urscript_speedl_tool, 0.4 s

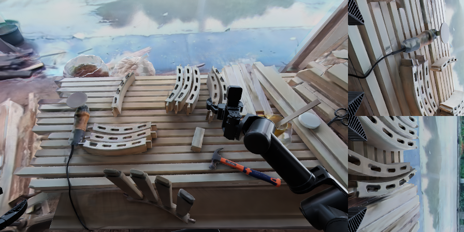R 234 595 528, 10 43 90, 99 -3 -10, 105. L -541 613 110, 26 58 77, 94 1 -33, 105. Camera 761, 0 81 58, 100 0 0

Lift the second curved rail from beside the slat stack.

speedl(in_tool([-0.057, -0.047, -0.008, -0.35, -0.27, 0.27]), a=5) # right
rq_move(0) # right
speedl(in_tool([0.000, 0.000, 0.000, 0.00, 0.00, 0.00]), a=5) # left
rq_move(0) # left
